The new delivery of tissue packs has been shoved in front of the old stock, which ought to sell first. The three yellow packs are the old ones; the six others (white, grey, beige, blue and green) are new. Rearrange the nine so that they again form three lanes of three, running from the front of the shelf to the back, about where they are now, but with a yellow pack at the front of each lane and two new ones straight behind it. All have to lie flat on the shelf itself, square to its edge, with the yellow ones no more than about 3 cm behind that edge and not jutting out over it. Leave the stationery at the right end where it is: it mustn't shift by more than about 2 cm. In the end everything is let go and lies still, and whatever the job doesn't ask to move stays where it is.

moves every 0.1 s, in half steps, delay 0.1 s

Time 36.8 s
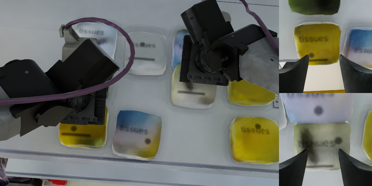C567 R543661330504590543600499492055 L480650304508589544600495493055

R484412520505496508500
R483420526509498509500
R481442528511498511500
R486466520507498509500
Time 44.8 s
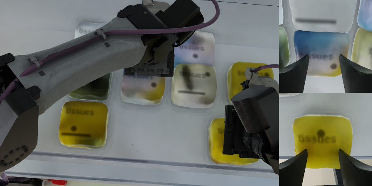C567 R562662293505587549600497497055 L513659334502590544600500496055

R411532478481506508500 L503440508499502494500
R409534478483506508500 L493458507499502494500
R405534480483504510500 L481472506
R405534480481504508500 L470478503
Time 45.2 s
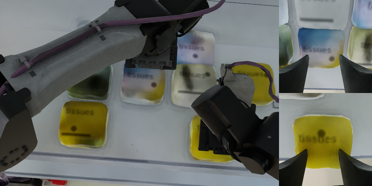C567 R548661295506587549600496495055 L513652335502590544600499496055

R403534479481502508500 L448466500
R401534477481502508500 L429454494
R403534477481502508500 L423440495501506494500
R405534478481502506500 L419436497501506494500
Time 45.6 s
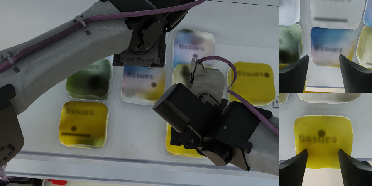C567 R534661298505587550600498494055 L503648335501590543600500498055

R407534480480500504500 L419442493502508496500
R407536480478500504500 L417450491500508496500
R415538481480500504500 L414454488498508498500
R422538483480500504500 L414452488500510498500
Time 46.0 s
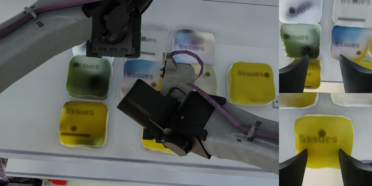C567 R520662300505587549600498493055 L491641336501590544600500498055

R428538482480498502500 L414454486498510498500
R441536480480498502500 L414454484498510498500
R453536479482498502500 L414456484498510496500
R463536476482498502500 L416458483498510496500
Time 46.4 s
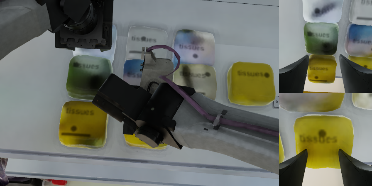C567 R513662302505587548600499492055 L479635336501589545600500498055

R466526480484498502500 L415458481498510498500
R468516481484496504500 L417458481498510498500
R466508486485496506500 L417460481498512498500
R466492488487496510500 L419460481500512496500
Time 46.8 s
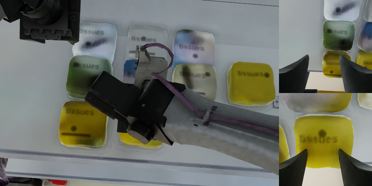C567 R510662302505588547600499492055 L465628335500590544600501498055

R467480492491496511500 L428462482500512496500
R467474496493496511500 L437466481500512496500
R470470501497498510500 L454474483500512496500
R472462503499498510500 L470476487502512496500
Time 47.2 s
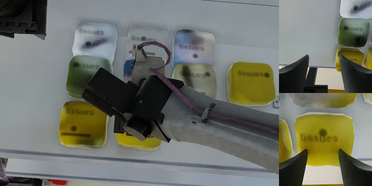C567 R508660301502590543600501493055 L451623334499590543600502498055

R476456505501498508500 L481476488504510496500
R477454507501498508500 L487476489503510494500
R477454509503498510500 L489476491505508493500
R479458508503498510500 L491476493505506493500
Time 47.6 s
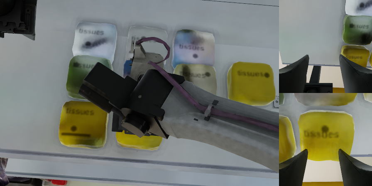C567 R507657300502591542600501493055 L448623334499591542600503496055

R481458506503498508500 L493474493505506493500
R481454508503498508500 L491474493505506493500
R479454508505500509500 L491472493507506493500
R479460508505500509500 L495472494507506493500
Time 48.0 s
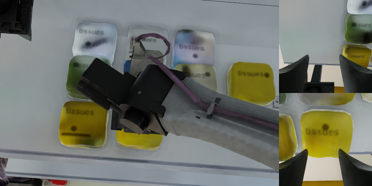C567 R507654300503591541600500493055 L447623334499591541600503495055

R481466508505500509500 L497472494507506493500
R481468508505498509500 L499474494507506493500
R483470508505498509500 L500474496507504493500
R483470508505498509500 L500474496507504491500
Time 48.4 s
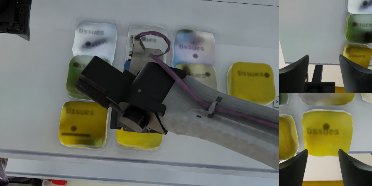C567 R507653301503591541600500493055 L446622333499591542600503495055

R483470508505498509500 L500474496507504491500
R485474506503498508500 L502478496505504493500
R490480503503498506500 L504486498504504496500
R496486500 L502498498
